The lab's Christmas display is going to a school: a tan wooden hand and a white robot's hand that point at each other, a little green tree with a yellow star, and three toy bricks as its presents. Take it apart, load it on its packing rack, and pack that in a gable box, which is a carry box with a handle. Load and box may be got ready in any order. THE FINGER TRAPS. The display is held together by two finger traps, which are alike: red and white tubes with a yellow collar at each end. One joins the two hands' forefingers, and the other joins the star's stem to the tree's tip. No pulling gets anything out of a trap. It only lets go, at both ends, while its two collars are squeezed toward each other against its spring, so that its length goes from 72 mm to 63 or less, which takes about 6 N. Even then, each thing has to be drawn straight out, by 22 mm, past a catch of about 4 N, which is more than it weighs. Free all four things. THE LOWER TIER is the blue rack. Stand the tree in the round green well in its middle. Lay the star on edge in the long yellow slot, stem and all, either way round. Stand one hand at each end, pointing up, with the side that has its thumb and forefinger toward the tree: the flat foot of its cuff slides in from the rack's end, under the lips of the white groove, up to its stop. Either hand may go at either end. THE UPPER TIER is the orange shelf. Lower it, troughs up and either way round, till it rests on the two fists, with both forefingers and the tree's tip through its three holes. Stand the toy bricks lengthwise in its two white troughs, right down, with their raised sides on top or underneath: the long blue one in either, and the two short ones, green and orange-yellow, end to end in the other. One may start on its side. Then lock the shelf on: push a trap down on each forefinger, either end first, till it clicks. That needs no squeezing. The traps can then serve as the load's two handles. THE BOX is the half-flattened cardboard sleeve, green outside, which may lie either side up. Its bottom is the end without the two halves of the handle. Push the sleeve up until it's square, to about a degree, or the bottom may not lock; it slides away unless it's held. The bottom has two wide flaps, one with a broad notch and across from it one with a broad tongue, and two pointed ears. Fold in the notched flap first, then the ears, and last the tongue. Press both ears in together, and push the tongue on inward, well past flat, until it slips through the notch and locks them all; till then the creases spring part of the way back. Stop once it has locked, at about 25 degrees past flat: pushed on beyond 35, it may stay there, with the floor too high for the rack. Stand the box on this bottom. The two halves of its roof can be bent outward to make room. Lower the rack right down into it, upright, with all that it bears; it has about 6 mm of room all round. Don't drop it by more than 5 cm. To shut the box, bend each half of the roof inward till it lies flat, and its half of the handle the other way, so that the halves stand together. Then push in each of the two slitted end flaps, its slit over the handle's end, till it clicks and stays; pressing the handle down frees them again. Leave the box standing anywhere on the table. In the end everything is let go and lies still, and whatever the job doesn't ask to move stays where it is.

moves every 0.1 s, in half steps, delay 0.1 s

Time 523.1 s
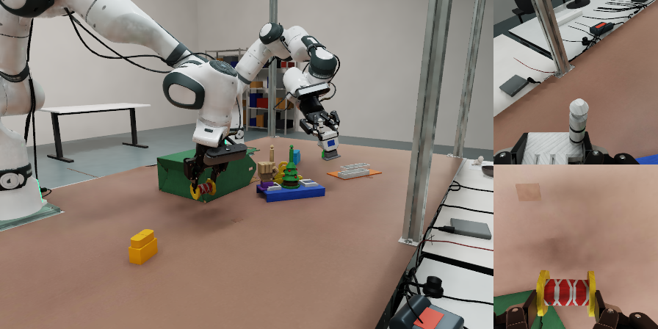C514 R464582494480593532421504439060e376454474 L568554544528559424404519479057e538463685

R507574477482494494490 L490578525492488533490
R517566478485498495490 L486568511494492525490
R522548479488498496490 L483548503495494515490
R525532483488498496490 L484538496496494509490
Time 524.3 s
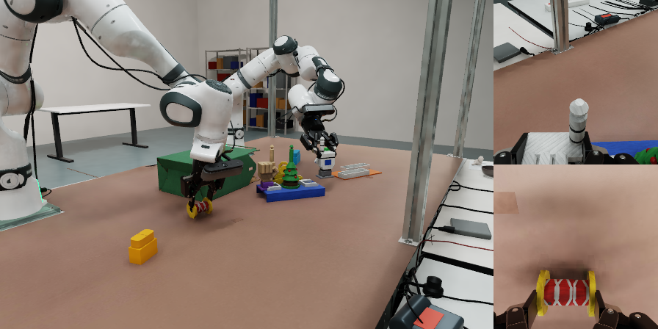C514 R462594492482596523423500437060e379457475 L568572548523560424404501472057e550478691

R511504495 L488520491
R506506494 L488516491
R506506494 L488512491
R504506495 L489510493
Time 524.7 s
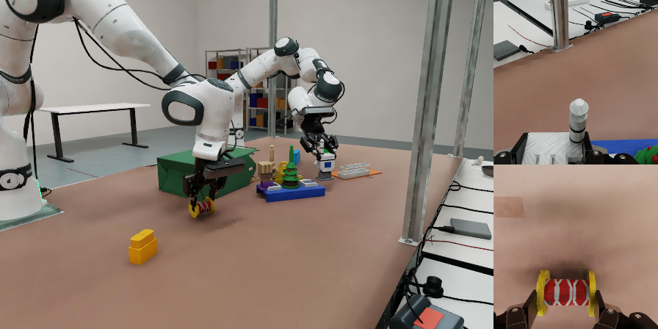C514 R463593492482596522423500436060e379457475 L568573548522560423404500472057e551480691

R505506497 L490508495
R505506497 L492508495
R505506497 L493508497
R505506497 L493508497
R505506497 L492508498
R505506497 L492508498
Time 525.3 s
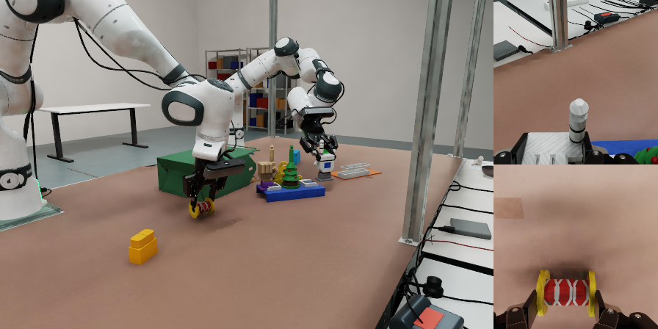C514 R463594491482596521423500436060e380457475 L568573548522560423404501472057e551480691

R503504498 L492508498
L492508498
L492508498
L492508498
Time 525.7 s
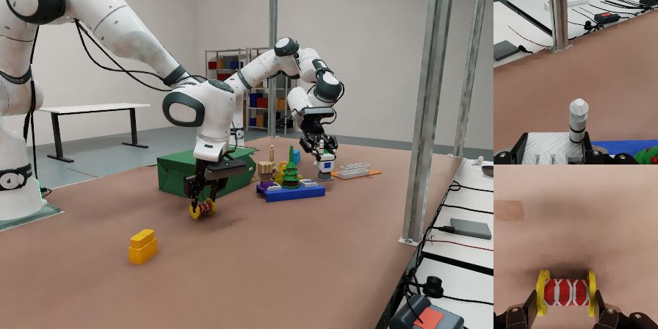C514 R464594491482596521423500436060e380457475 L568574548522560423404500472057e551480691

L495506499
L496506500
L499504503
L500504504
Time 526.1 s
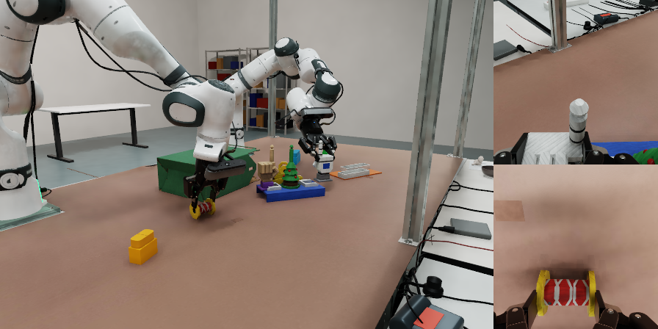C514 R464594491482596521423500436060e380457475 L567574547522560423404500472057e551480690

L502504503
L502504503
L500504504
L500504504
L500504504
L500504504
L500504504
R500500500500500500529 L500506504
R500500500500500500529 L499510503
R500500500500500500529 L496514500
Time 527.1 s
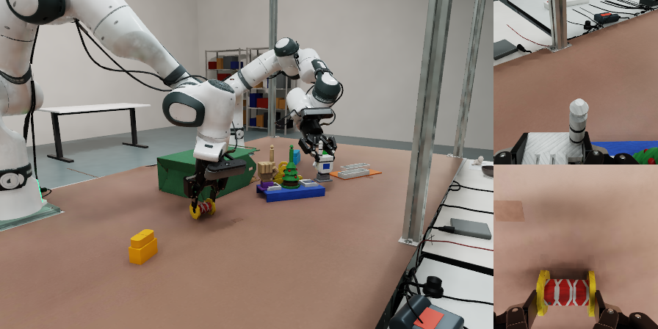C514 R464594491482596521423500436064e380457475 L567574547523560423404500472057e551481690

R500500500500500500521 L495516499498500501490
R506470494500500500508 L495512499e511520507
R512440488 L495508499
R514416484
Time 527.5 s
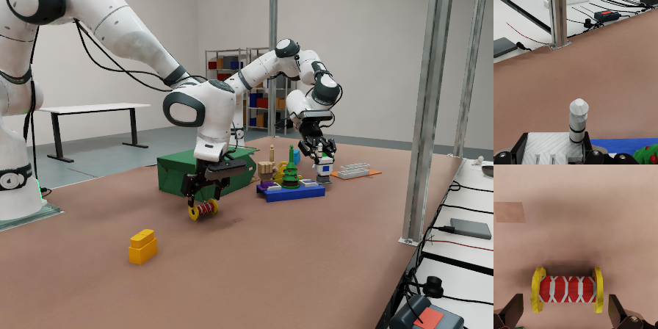C514 R465594491483596521423500436089e380457475 L567576547523560423404500471057e552482690

R518410496502492496460
R522412513504484488460
R528436539506472480460
R530460561510464475460
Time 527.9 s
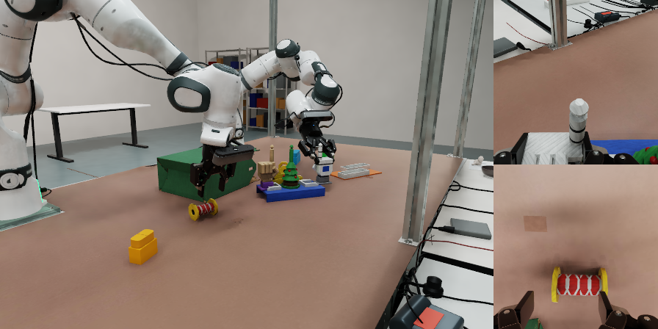C514 R471584489486597520425503434062e378456476 L566576547523560423404499471057e552482690

R536478574510460470460
R539490575511458468460
R534494571508458467467 L500500504
R532498567507458465483 L500500504
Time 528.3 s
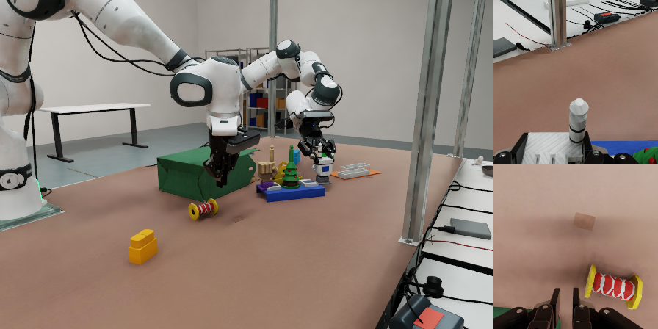C514 R479580499497598521440515422012e378454477 L566576546522559423404499471057e552483691

R528500560504458465492 L500500504
R524502555501458467500 Le504504510
R518502548498458466500 Le502504508
R513500541495458465500 L500500504
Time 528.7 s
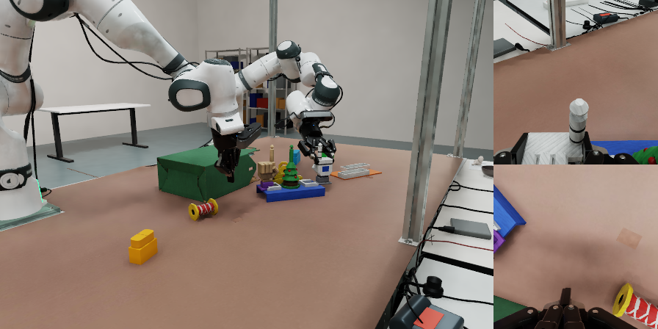C514 R485580507510597523460525412000e378455478 L566576546522559423404499472057e553484691

R509500537493460465500 L500500504
R505500532491460466500 L500500504
R502500529488460465500 L502500503
R502500527488458465500
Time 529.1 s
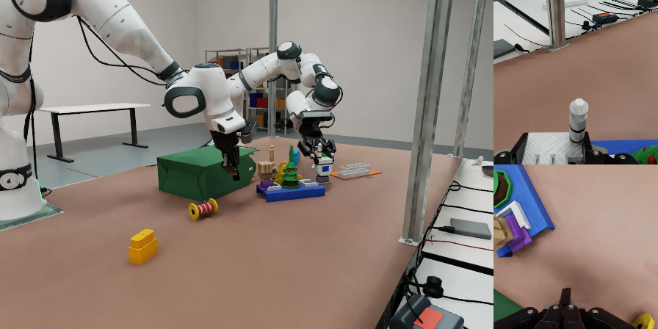C514 R489581513524594523482527406000e378455479 L566576546522559422404499472057e553485692

R501500528488458465500
R503502528490460464500
R503502528490460464500
R503502528490460464500
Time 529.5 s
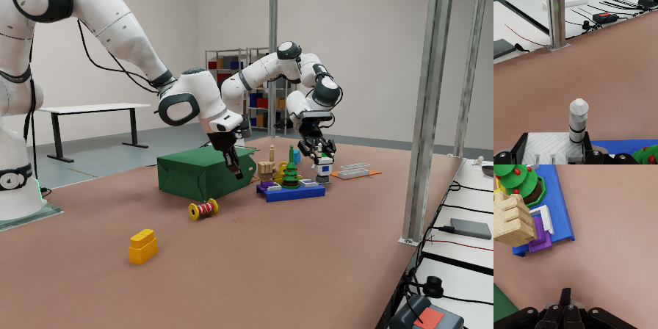C514 R492581518537590523505523403000e379455479 L566576547522559422404499472057e553485692

R504502526488460465500
R504502526488460465500
R506502525488460465500
R507502524488462465500
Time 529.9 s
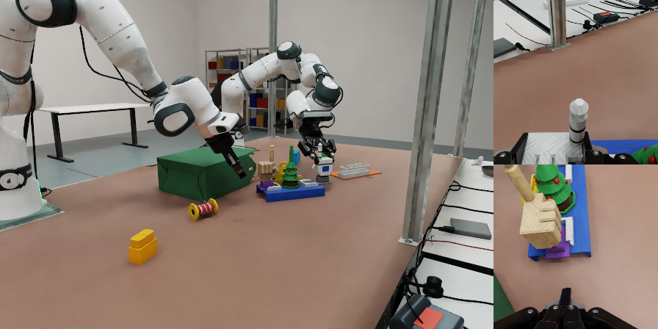C514 R494581523548583527527515405000e381458478 L566576547522559423404499472057e553485692

R511510522488466470500
R516518518489470471500
R523530519491476477500
R530536519492484484500 Le502502503
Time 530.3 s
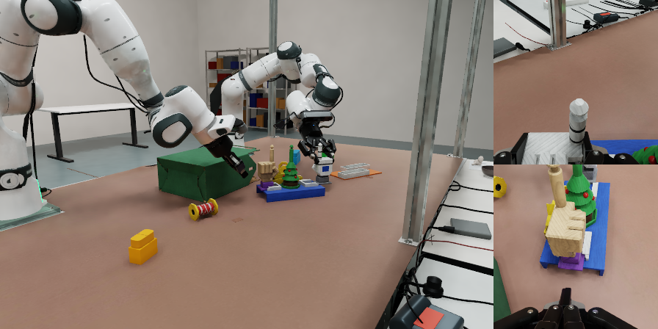C514 R496582527556577532544506410000e385462477 L566576547522560423404499472057e553485692

R534534517494488490500 Le503502505
R534530514495492491500
R531524509496494493500
R528520504497496495500
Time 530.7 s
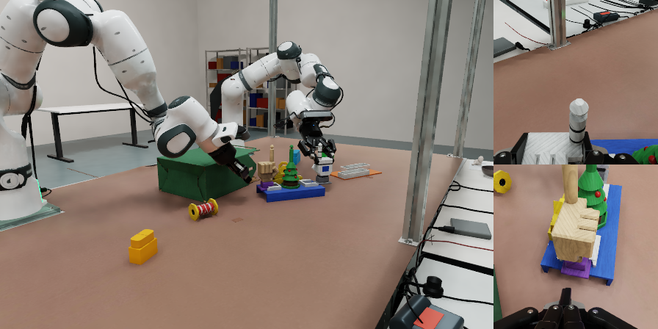C514 R500588531557575534548503413000e390468478 L566577547522560423404499472057e553485692

R524516502495498496500
R521514499495498496500
R519512500495498496500
R517512501495498496500
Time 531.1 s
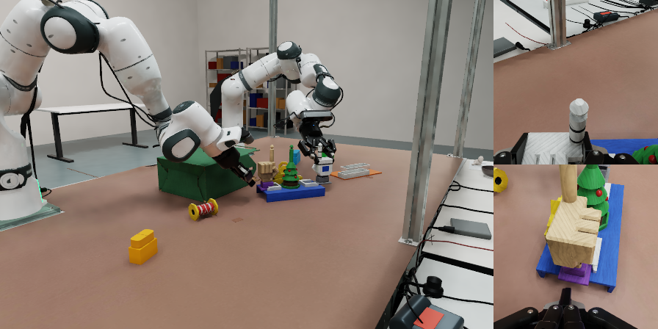C514 R503591532557575534549502413000e392471479 L566576547522560423404499472057e553485692

R516512500
R512508497
R509502495
R507498493
